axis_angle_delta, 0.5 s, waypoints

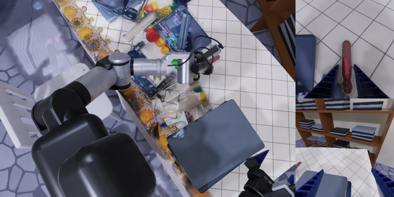R 498 -289 307, 95 17 -26, 18 -98 -1, 103. L 646 170 25, 72 1 -70, 2 -100 1, 36. Camera 170 -7 1012, 11 18 -98, 85 -53 0

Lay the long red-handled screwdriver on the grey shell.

right position: 0.0 0.0 0.0
left position: -0.1 -0.2 -0.8; rotation: 0.75 0.42 -0.50 0.2; gripper: 3.7
